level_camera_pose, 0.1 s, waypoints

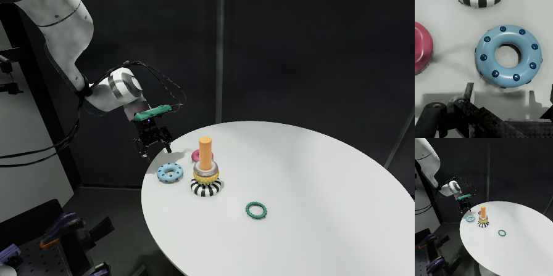R -190 460 672, 38 85 -36, -69 0 -73, 87. Camera 512, -1 49 87, 100 2 0
R453615418538585464431500427087

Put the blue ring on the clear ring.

R451616419537586464431499427088
